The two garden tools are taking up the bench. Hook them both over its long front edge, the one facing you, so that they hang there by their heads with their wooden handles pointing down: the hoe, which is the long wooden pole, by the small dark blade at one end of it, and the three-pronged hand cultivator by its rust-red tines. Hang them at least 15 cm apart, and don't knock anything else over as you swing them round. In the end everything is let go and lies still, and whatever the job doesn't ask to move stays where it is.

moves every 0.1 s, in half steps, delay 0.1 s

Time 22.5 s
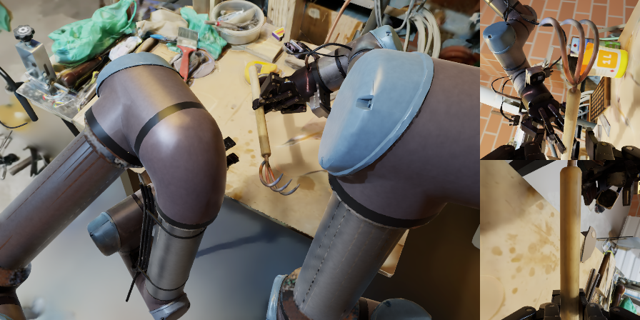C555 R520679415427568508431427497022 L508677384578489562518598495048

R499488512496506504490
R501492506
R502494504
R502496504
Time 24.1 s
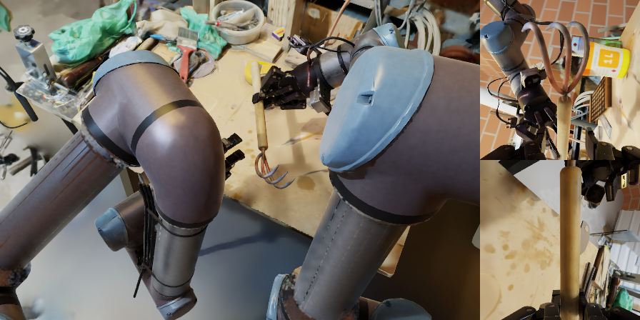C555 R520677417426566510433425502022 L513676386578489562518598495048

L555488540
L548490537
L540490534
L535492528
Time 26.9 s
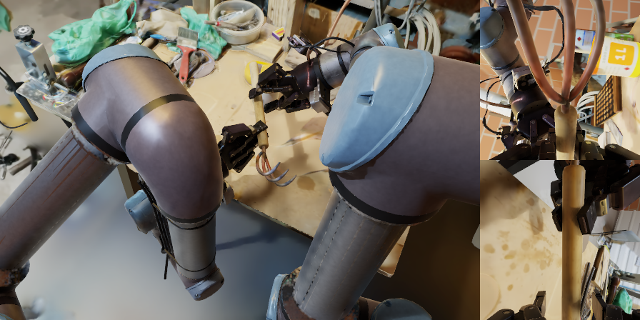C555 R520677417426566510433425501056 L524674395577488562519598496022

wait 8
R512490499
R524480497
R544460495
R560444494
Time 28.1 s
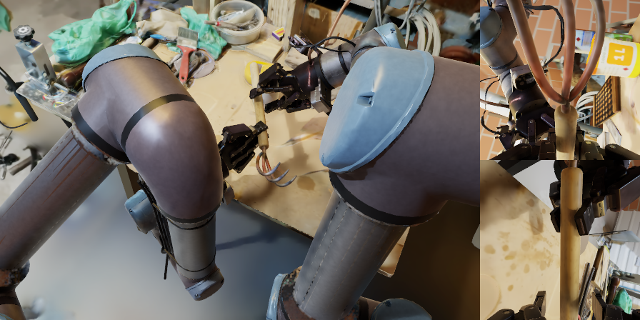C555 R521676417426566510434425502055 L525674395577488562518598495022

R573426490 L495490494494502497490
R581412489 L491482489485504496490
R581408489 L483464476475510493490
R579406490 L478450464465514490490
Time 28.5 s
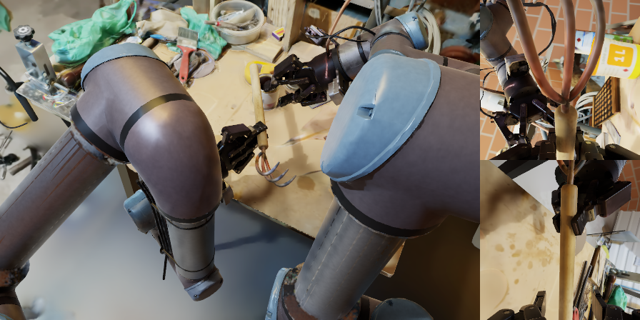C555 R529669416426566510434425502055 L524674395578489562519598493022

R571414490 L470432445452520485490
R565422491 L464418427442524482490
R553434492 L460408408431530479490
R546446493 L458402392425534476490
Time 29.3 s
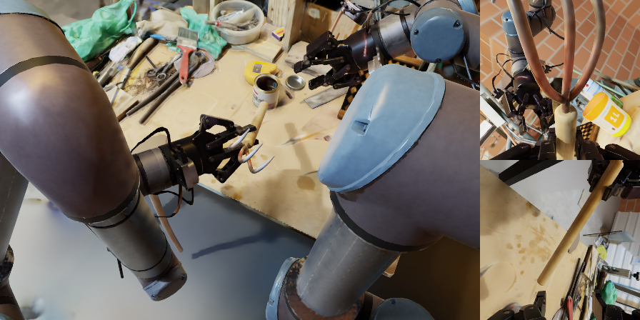C555 R542653414426566510434425502055 L517655375590504544525577442022

R504496500 L482454389404530484490
R502496502 L489472399402528488490
R502498502 L497500414399524493490
L504522425397520499490
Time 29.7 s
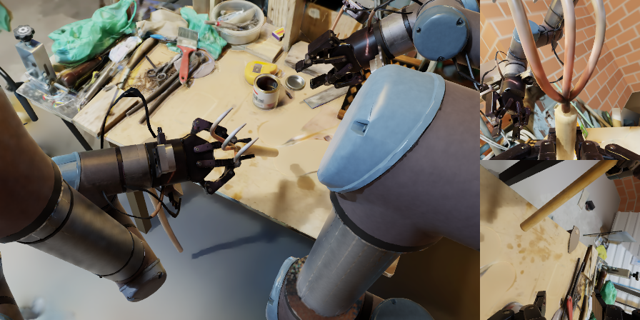C555 R542652414426566510434425502055 L515649362595512529520546414022

L509564437400518505490
L514600444405516510490
L513644456425512514490
L512680464445508516490
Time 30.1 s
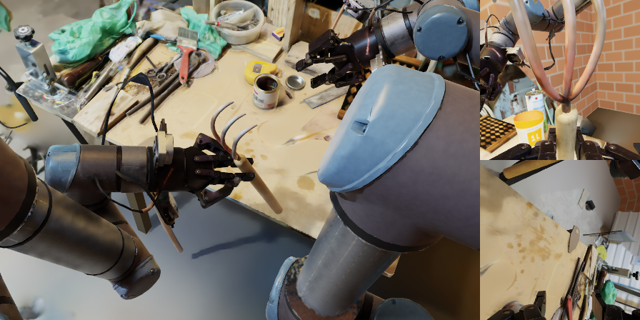C555 R542652414426566510433425501055 L515655354597521514513508401022

L508700477471502515490
L504714485494500515490
L497720494510494515490
L492724503522492516490
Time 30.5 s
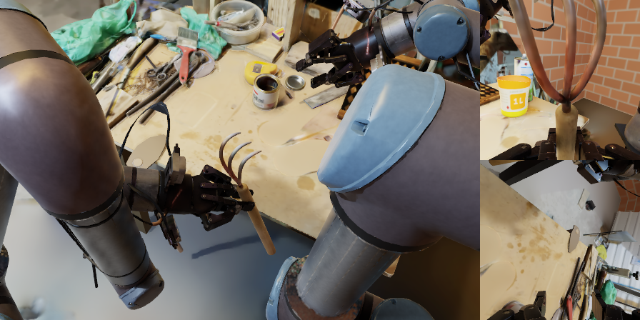C555 R542652414426566510433425501055 L517678350595529508511492401022

L488722517530484515490
L483722530534480515490
L479712548530470513490
L475702563524464514490
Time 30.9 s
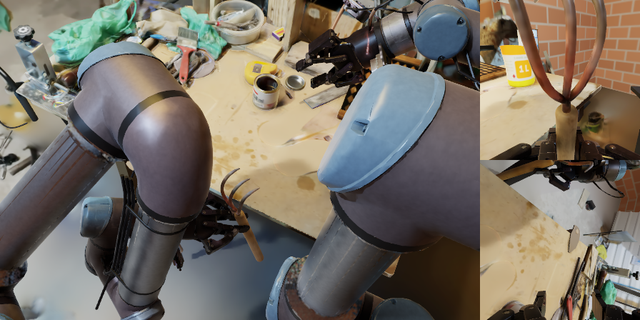C555 R542652414426566510433425501055 L516705352593534517516504401022

L472678577515458510490
L471660588509454509490
L473634589503454506490
L477616589498456502490
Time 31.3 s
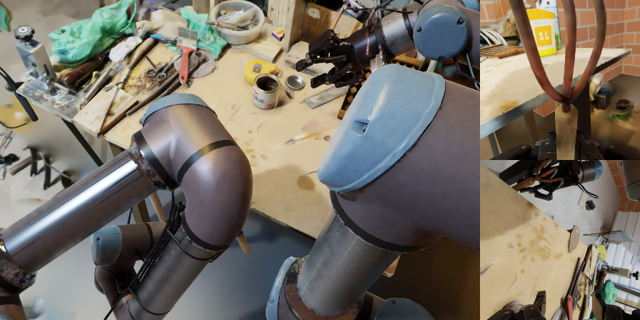C555 R542652414426566510433425501055 L513727361587537534532512406022

L484598580494462501490
L490584574494468501490
L496570559494478501490
L501558546496484500490
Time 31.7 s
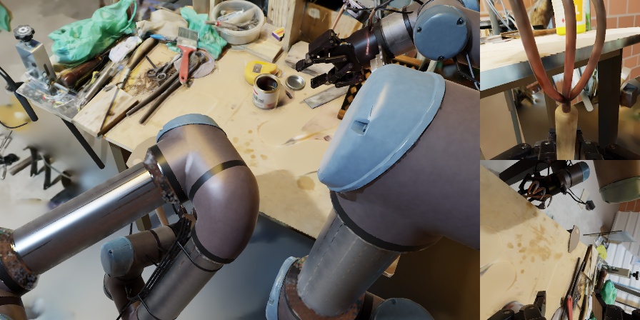C555 R542652414426566510433425501055 L511740371580538547547511412022

L501540532498490500490
L500526520
L501514512
L501508508
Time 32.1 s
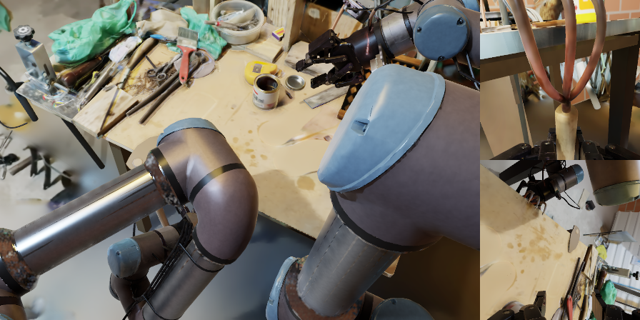C555 R542652414426566510433425501055 L511745375577539551551510415022

L500504504
L500504504
L500502502
hold
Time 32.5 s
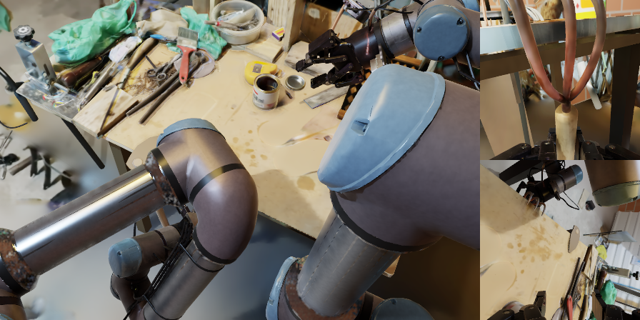C555 R542652414426566510433425501055 L511746376577539551551510415022

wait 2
L498506500
L498512500
L498516502
L498518502498500500490
L500516502
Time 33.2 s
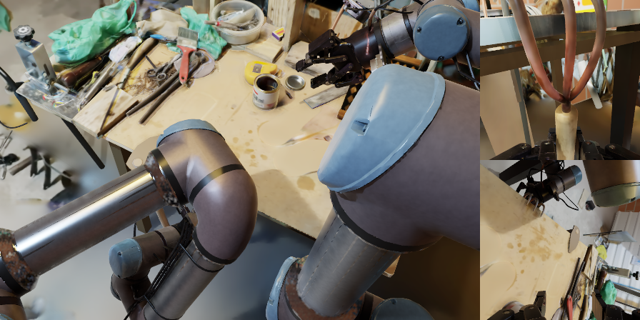C555 R542652414426566510433425501055 L511747376577539551552510415022

L500516500
L500512500
L500510500
L500506498
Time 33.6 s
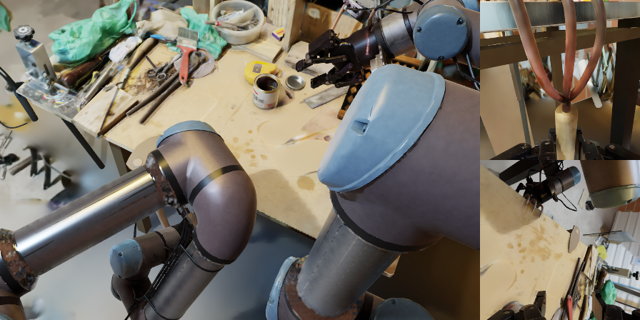C555 R542652414426566510433425501055 L511749376576539551552510415022

L500504498
hold
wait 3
L500504498500500500538
L500504498500500500538
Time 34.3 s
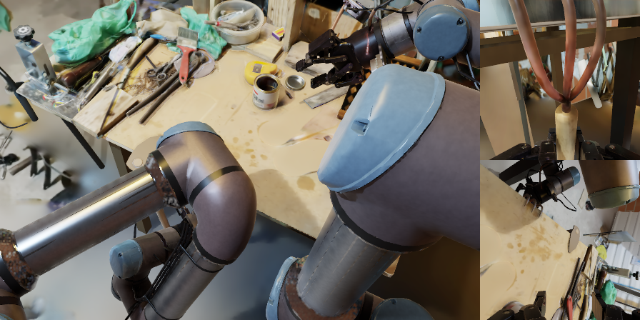C555 R542652414426566510433425501055 L511749376577539551552510415022

L500504500500500500538
L500504500500500500538
L500502500500500500536
L502500498500500500521
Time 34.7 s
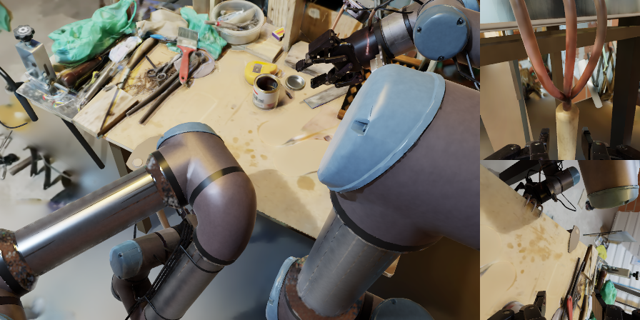C555 R542652414426566510433425501055 L511750376576539551552510415046

L494502497500500500506
L485504494
L474508487
L462514482
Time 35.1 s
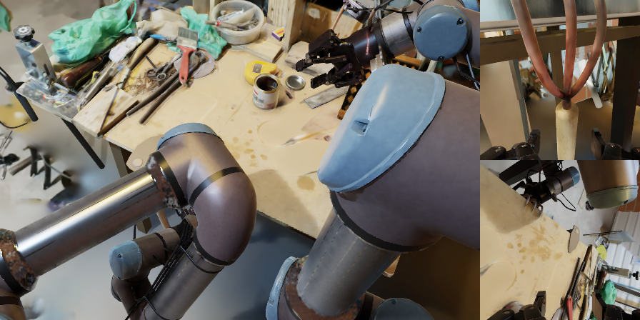C555 R542652414426566510433425501055 L510750376576539551552510415060

L457516478500498498514
L455516477500498498514
L459516476500498498528
L464514480500498500528
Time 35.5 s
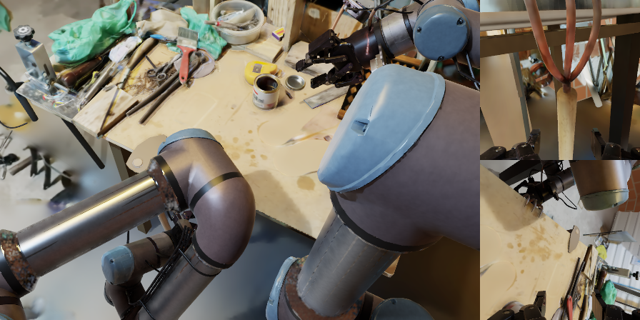C555 R542652414426566510433425501055 L506752374577538552553509415063

L474510485500500500522
L483506490500500500514
L489502493500500500508
L494500497
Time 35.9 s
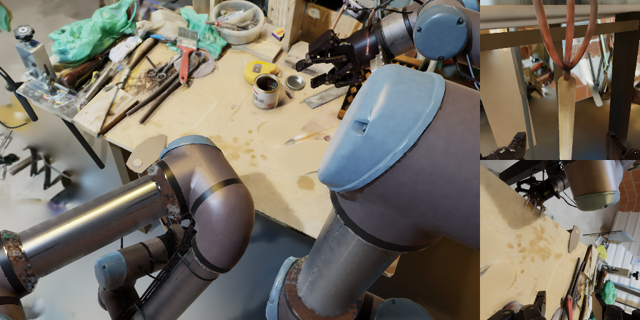C555 R542652414426566510433425501055 L502753372576538552553509416088

L496500498
hold
hold
hold
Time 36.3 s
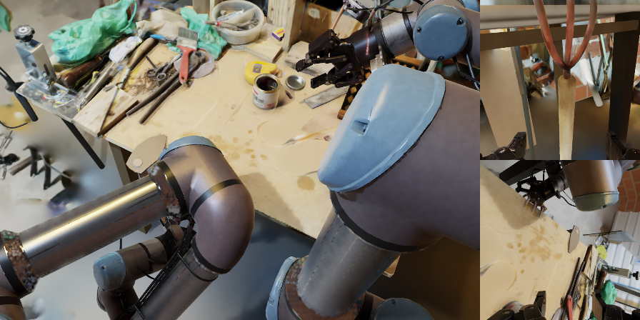C555 R542652414426566510433425501055 L502753372576538552553509416088

hold
hold
hold
hold
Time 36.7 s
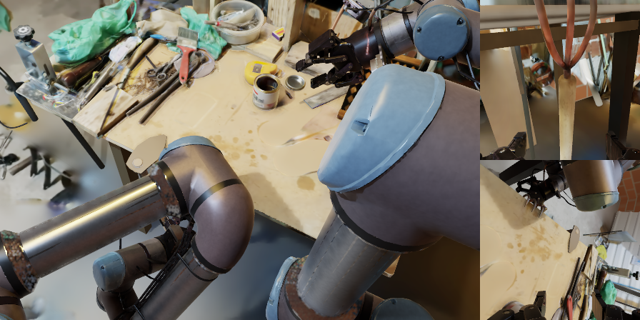C555 R542652414426566510433425501055 L502753372576538552553509416088

hold
hold
hold
hold
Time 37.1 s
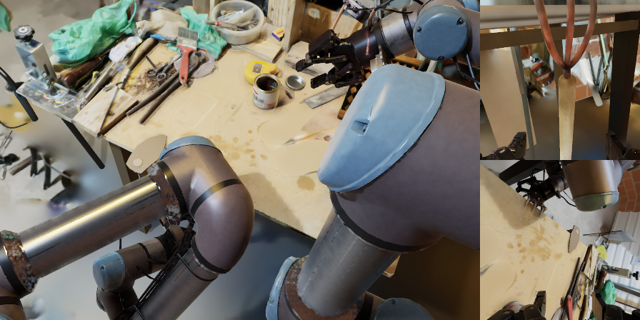C555 R542652414426566510433425501055 L502753372576538552553509416088

hold
hold
hold
hold
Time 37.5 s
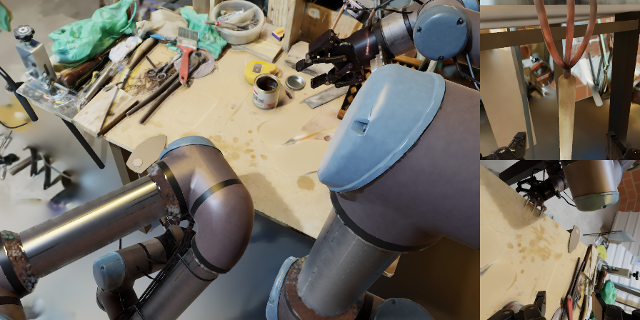C555 R542652414426566510433425501055 L502753372576538552553509416088

done
